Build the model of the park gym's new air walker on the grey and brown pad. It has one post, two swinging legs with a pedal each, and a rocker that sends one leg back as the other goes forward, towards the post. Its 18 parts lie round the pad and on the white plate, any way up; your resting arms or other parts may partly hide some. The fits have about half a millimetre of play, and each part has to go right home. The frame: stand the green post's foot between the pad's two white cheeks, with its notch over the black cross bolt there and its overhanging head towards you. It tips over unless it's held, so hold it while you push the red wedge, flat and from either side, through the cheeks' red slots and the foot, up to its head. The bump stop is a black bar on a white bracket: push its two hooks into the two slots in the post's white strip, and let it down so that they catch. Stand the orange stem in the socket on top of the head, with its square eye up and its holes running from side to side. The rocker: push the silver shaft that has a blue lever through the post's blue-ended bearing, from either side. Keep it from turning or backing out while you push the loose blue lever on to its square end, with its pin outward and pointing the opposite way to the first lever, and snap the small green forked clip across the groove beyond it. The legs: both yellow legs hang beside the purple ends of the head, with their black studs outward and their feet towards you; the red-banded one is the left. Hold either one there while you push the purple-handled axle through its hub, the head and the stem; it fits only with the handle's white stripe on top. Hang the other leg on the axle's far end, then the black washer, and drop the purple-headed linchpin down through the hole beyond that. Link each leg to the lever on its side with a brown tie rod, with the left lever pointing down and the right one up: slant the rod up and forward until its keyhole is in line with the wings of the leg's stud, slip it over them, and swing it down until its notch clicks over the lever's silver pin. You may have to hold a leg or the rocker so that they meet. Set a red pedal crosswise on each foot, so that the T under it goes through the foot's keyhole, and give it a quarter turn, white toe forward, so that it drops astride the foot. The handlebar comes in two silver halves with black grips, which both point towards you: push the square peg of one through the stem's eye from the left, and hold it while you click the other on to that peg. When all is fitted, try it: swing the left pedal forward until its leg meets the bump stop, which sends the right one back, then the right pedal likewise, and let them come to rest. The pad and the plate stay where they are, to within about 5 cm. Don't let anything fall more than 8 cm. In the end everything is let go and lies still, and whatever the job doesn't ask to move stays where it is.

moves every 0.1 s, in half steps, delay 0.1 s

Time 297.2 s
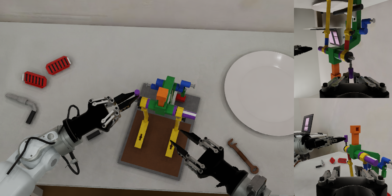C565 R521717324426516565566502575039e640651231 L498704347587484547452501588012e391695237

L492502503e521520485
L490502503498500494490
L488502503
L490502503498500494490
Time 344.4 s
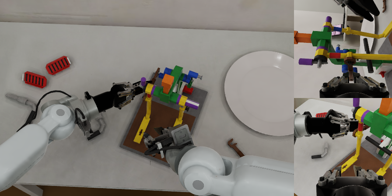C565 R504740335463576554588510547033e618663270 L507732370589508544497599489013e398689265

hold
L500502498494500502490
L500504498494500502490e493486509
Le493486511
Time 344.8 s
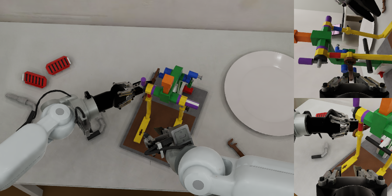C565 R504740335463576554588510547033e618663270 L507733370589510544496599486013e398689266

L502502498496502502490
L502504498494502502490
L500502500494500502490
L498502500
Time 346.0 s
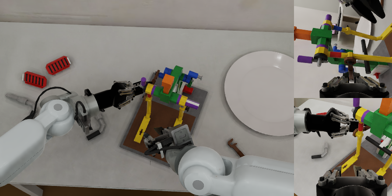C565 R504740335463576554588510547033e618663270 L507734370589517543492597478013e396686267

hold
hold
hold
hold
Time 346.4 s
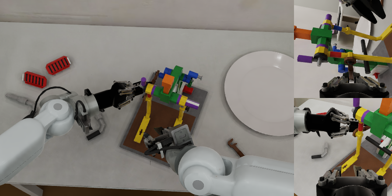C565 R504740335463576554588510547033e618663270 L507734370589518542491597477013e396685268

hold
hold
hold
L500500500500500500523
L500500500500500500523
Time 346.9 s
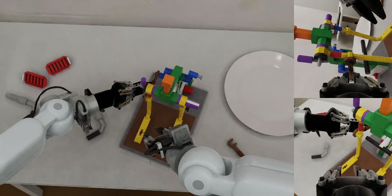C565 R504740335463576554588510547033e618663270 L507734370589518542491597477014e395684268

L500500500500500500519
L498500502500500500505
hold
hold
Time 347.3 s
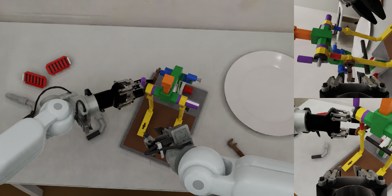C565 R504740335463576554588510547033e618663270 L507734370589518542491597477034e395684268

hold
L490498495
L481496491
L475496488
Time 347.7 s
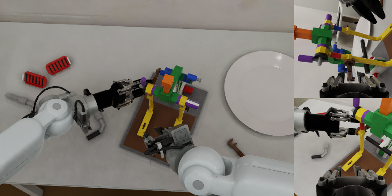C565 R504740335463576554588510547033e618663270 L506734369589518542491597477034e395684268

L479494485
L483494487
L487494491
L493494492
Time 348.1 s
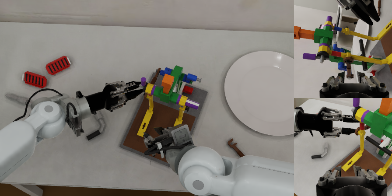C565 R504740335463576554588510547033e618663270 L501733367589519542491597477034e391682266

L491496493
L491496493e488486501
L487496493e488484501
L490496495
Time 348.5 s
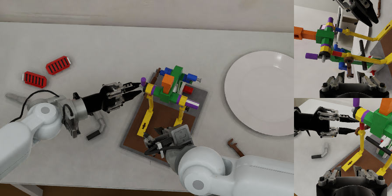C565 R504740335463576554588510547033e618663270 L499733366589518542491597477034e389680265

L496496496
hold
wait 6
R518494499500494500500 L492498495494498498500
R538490497500488500500 L481496489488496495500
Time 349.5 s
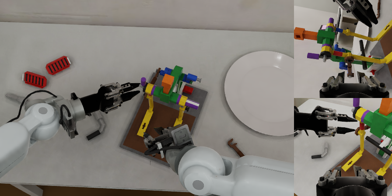C565 R504739335462576553587510548033e619662269 L498732365589518542492597476034e388679264

R569490507500484500500 L473492486484494493500
R581492511500480500500 L473490484479492491500
R583496517502484498500 L479490485481494491500
R582502523502484498500e537444459 L479490485481494491500
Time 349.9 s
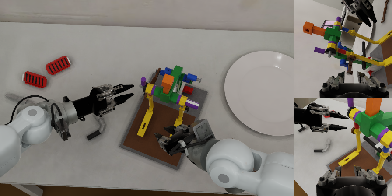C565 R513737334453575547579512560033e628655261 L493730363588519544499593464034e384676261

R578508527502478500500e530446468 L475490486477492491500
R580508535502480498500 L473490486480492493500
R571516545504482500540 L475488486479492491500
R558520554506480504540 L475490484477492491500
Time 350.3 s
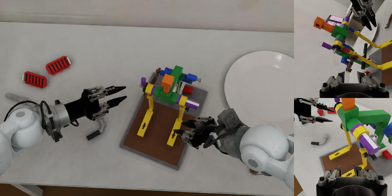C565 R526739339445574539568512573039e633646256 L488728360586520546507586450034e380673257

R554526555506482504540 L475492484480492493500
R548530557506484504526 L475490484479494491500
R538534558507482508515 L475490484477494491500
R536538558507482508506 L473490486479492491500e481468489
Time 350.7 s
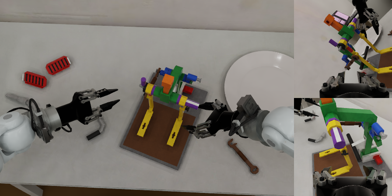C565 R534743349437569534556511582085e632646258 L482727357585522547515576437034e376668254

R532546556508484505500 L475488486479492491500
R524548559511486507500 L475490484477492491500
R520548555509486509500 L475488486480492493500
R508550556509488509500 L473488482477492491500
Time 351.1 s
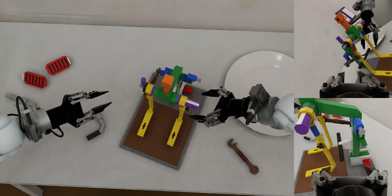C565 R539749360428562531545508589088e626651265 L477724354584524549525564427034e372662251

R496548560511490509500 L471488480473492490500
R489536547509492507500 L475492486480494493500
R488528537508494505500 L473488484479492491500
R486522535508496505500 L466486478471490488500
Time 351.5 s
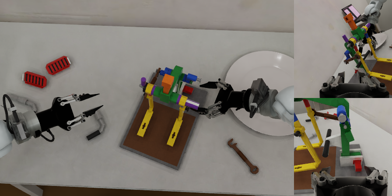C565 R540757370422555530538503593088e617659274 L471722351583526550533549419034e369656247

R491516521 L458486475467490488500
R492508507 L460484477469490486500
L460484477469488486500
L460486475467488488500
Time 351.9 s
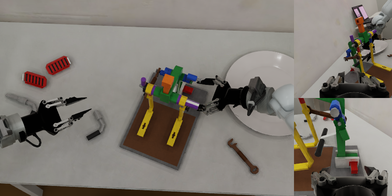C565 R538759374421553530537502593088e612663277 L463719346581529550544525414034e366649242

L462484474469490488500
L466486478473492488500
L475492484482494493500
L481492487484494495500
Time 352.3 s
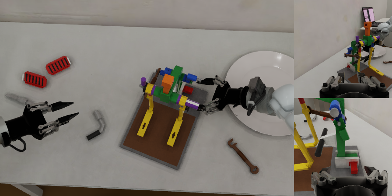C565 R538759374421553530537502593088e612663277 L455716341580533550552503414034e364642237

L485492487486494493500
L485494489488496495500
L487496491490498497500
L489496493492498497500
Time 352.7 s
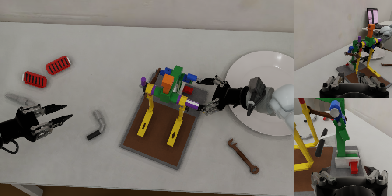C565 R538759374421553530537502593088e612663277 L452715339580534549555492417034e363638235

L490496495492498497500
L489496493492496497500
L488496495492496497500
L494498494494498498500
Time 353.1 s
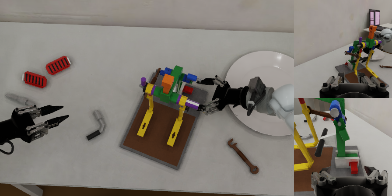C565 R538759374421553530537502593088e612663277 L450714338580535549556486419034e363637234

hold
hold
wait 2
R486510507
R473520512
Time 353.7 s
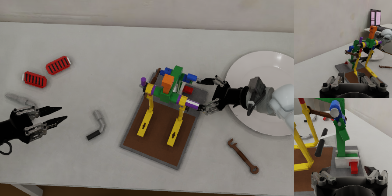C565 R538759374421553530537502593088e612664277 L449714337580536549557484419034e363636234

R471518510
R475516510
R483514511
R482512507
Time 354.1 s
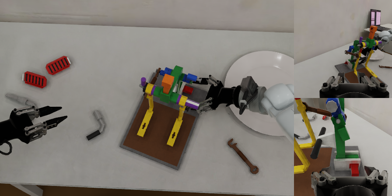C565 R533762376421553530536502593088e607666279 L449714337580536549557484419034e363636234

R484510505
R488508507
R488508507
R486508507
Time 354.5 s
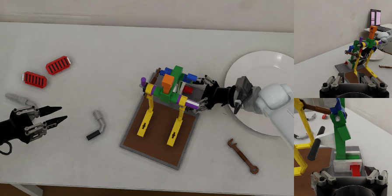C565 R531764377421553530536502593088e605668281 L449714337580536549557484419034e363636234

R486510505
R492506505
R498502502
hold
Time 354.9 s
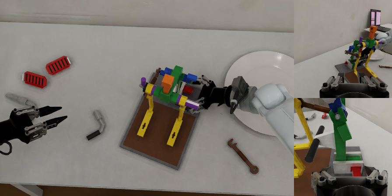C565 R529766378421553530536502593088e603669282 L449714337580536549557484419034e363636234

R500500502500500500471
R500500502500500500471
R500500500500500500479
R500500500500500500488
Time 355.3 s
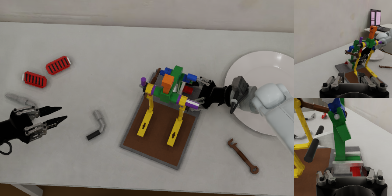C565 R529766378421553530536502593072e602669282 L449714337580536549557484419034e363636234

R500500500500500500488
R500500500500500500488
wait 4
R496500494500496500490
R491500489
R487500483500494500490
R480500477500490500490
R476500474500488500490
R472500468500486500490
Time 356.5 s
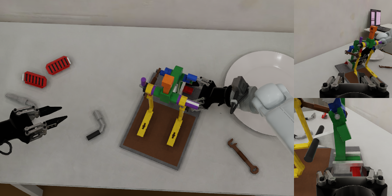C565 R529766378421553530536501593072e603669282 L449714337580536549557484419034e363636234

R467500462500486500490
R465500458498486502490
R463498460498486502490
R463498462498486502490
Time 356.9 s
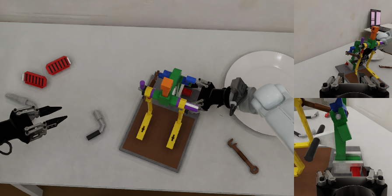C565 R528766375421554528533500594072e603668282 L449714337580536549557484419034e363636234

R463498462498486502490
R464500464498486502490
R463500462498486504490
R463500462498486504490
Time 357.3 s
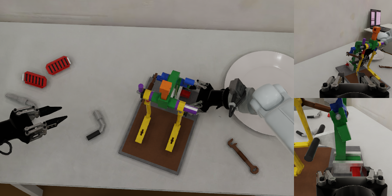C565 R526766374420554526531500595072e604668282 L449714337580536549557484419034e363636234

R466498464498488502490
R468500470496490502490
R470500472496490502490
R472500474498490504490
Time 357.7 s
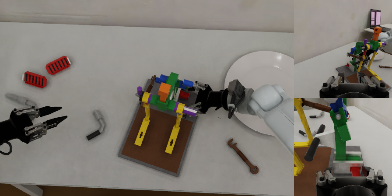C565 R525766372420554525529500596072e604668281 L449714337580536549557484419034e363636234

R472500474498490504490
R472500474498490502490
R472500474498490502490
R472500474498490502490
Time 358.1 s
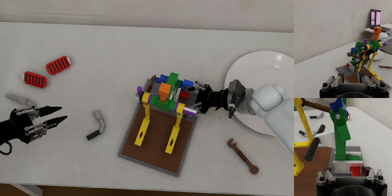C565 R525766372419554525529500596072e604668282 L449714337580536549557484419034e363636234

R472500474498492502490
R472500474498492502490
R472500474498490502490
R472500476496490502490
R472500476496490502490
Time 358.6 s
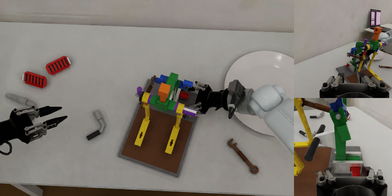C565 R525766372420554524529500596072e604668281 L449714337580536549557484419034e363636234

R472500476498492502490
R472500476498492502490
R472500476498492502490
R472500476498492502490
